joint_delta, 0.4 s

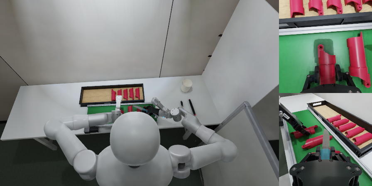R joints 44 69 -66 -112 60 12 20, 423 -90 119, 43 80 -43, 88 -48 -1, 23. L joints -83 41 102 -117 -137 4 71, 420 95 55, 48 -4 -87, -1 -100 4, 39. Camera -149 -12 1237, 54 -4 -84, -5 -100 1

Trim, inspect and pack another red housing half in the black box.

R500500500500500500500477 L492505494497490508503461
